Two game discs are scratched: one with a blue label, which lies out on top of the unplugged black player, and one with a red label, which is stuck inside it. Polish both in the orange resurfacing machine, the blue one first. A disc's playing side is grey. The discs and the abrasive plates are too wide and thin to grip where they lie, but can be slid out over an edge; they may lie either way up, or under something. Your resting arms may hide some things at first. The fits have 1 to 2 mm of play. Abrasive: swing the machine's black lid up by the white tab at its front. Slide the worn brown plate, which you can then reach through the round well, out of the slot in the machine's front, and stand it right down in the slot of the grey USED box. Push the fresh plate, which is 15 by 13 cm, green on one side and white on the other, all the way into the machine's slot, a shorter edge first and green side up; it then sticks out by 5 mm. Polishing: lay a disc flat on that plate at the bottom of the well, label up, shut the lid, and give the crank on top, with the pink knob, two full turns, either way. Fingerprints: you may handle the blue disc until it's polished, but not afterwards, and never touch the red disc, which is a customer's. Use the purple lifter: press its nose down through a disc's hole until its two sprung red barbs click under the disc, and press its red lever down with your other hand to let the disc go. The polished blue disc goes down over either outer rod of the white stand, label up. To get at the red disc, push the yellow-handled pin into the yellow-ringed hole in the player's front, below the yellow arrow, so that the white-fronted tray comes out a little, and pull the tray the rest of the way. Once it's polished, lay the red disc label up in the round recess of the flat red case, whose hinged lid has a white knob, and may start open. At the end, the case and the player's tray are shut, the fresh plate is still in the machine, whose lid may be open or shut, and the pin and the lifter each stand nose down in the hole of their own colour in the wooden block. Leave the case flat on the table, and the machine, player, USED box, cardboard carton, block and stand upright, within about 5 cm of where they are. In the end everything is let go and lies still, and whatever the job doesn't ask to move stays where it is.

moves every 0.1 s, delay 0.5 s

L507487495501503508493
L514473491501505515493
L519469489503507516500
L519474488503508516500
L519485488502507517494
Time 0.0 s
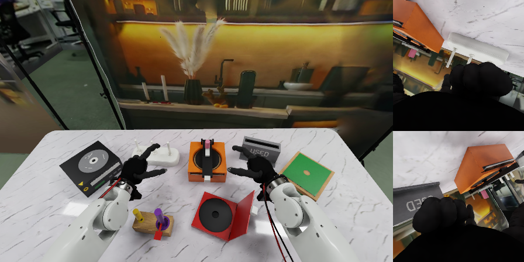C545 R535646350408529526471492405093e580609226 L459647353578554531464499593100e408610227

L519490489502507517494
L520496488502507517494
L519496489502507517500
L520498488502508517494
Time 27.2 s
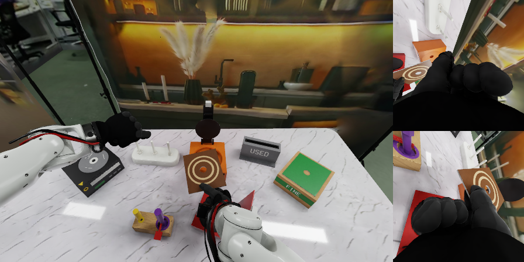C545 R503634329453492588488402485002e582608231 L452610354519595525559469574000e376574250

R526488520506492494500 L505498503495493492500
R529489518506489494500 L506496503495493491500
R533489520506491493500 L505497503495494491500
R533489520506491494500 L505497503495493491500
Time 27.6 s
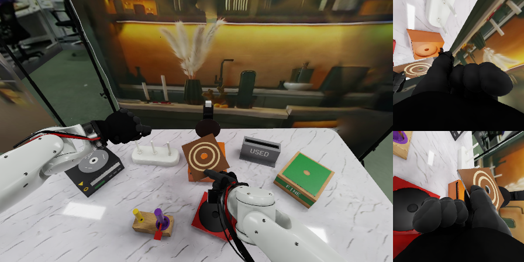C545 R509626338439489578484405474002e591603238 L454608356531593521546467583000e377576249

R533489520507490494500 L505496503495492490500
R534490520506492493500 L506496502495494490500
R533490519506491494500 L505497502495494491500
R533488520507490494500 L504497502494492490500
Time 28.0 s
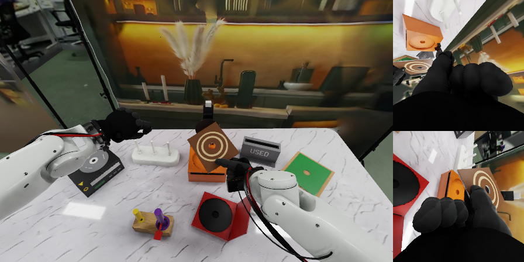C545 R519622345427488568481409464002e601593242 L456606357540590517533468589000e378579249

R533491519506492494500 L504497501494493491500
R532490519505491494500 L502497499494494490500
R533490519505489492500 L500497497494493489500
R529490518505492494500 L499499497495494492500
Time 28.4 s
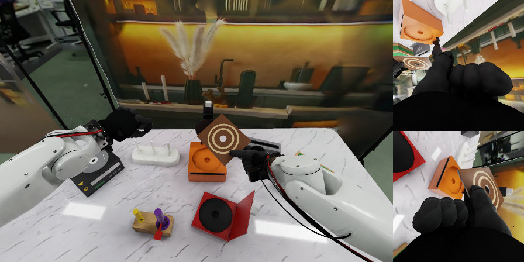C545 R530618351417488554482414453002e609582245 L457605358551585516519471594000e379581248

R528490518505492493500 L497498494493494490500
R529490518505490491500 L494498492491493487500
R523490516504494494500 L495500494494496493500
R521491515504494493500 L491500491494496492500
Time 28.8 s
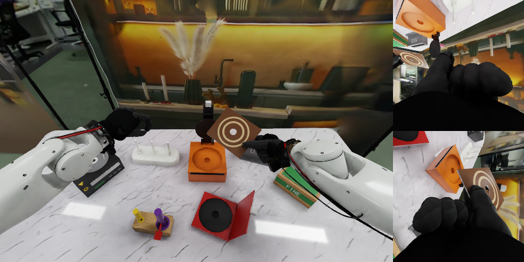C545 R542615358408493539482420443002e613575248 L457604358562577515504478597000e380583246

R522492515504490490500 L487499486491494487500
R525489519505490488500 L482502482489493487500
R523488518505491487500 L481502480488494487500
R518490515503491487500 L480503481488495487500
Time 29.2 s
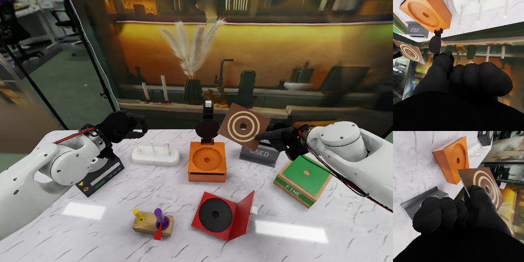C545 R553612364404501527481425436002e613571253 L456603356571570513494488599000e379583242

R515491514503491486500 L480505482488496487500
R511491513503492485500 L481507482488498487500
R508492512503493485500 L481507483488499488500
R504494510503493484500 L480510485487500488500
